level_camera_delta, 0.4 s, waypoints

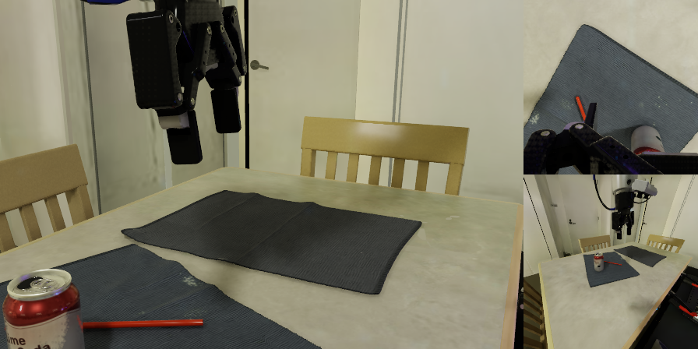R -40 79 393, 12 99 5, -28 8 -96, 88. Camera 326, 0 25 97, 100 0 0

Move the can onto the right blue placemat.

R340581520494501513500
